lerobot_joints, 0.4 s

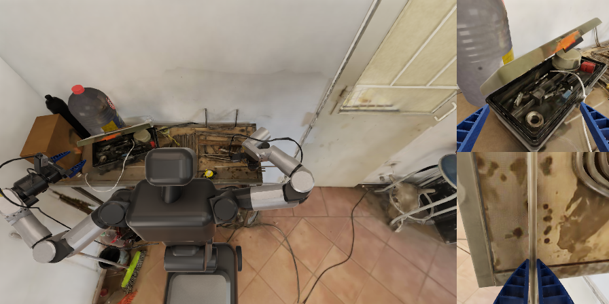R joints 44 -105 -61 -132 78 -81 42, 273 -346 55, 13 -1 -99, 99 -1 13, 8. L joints 42 57 75 -89 -39 -81 -26, 245 516 215, 85 -46 -24, -47 -88 0, 102. Camera -267 -208 1029, 55 -1 -84, -2 -100 0
{"right_j1.pos": 43.6, "right_j2.pos": -104.7, "right_j3.pos": -61.3, "right_j4.pos": -132.1, "right_j5.pos": 77.9, "right_j6.pos": -81.4, "right_j7.pos": 42.2, "right_grip.pos": 8, "left_j1.pos": 42.1, "left_j2.pos": 57.2, "left_j3.pos": 75.1, "left_j4.pos": -89.0, "left_j5.pos": -39.2, "left_j6.pos": -81.0, "left_j7.pos": -25.9, "left_grip.pos": 100}

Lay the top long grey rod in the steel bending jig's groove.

{"right_j1.pos": 43.3, "right_j2.pos": -103.3, "right_j3.pos": -61.8, "right_j4.pos": -132.7, "right_j5.pos": 78.6, "right_j6.pos": -82.2, "right_j7.pos": 41.9, "right_grip.pos": 0, "left_j1.pos": 42.1, "left_j2.pos": 57.2, "left_j3.pos": 75.1, "left_j4.pos": -89.0, "left_j5.pos": -39.2, "left_j6.pos": -81.0, "left_j7.pos": -25.9, "left_grip.pos": 100}
